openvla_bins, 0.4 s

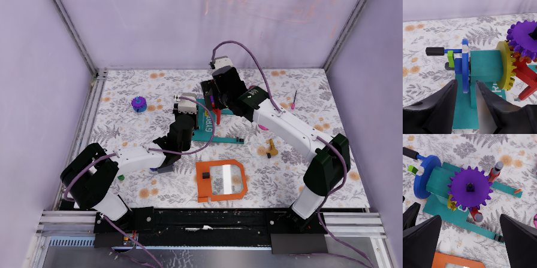R 60 -128 906, -23 -36 91, 95 -26 14, 75. L -45 -91 949, 9 -78 62, 100 8 -5, 22. Camera 965, -1 -51 -86

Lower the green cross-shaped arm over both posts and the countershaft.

128 128 128 128 128 128 225 127 132 120 127 128 128 66
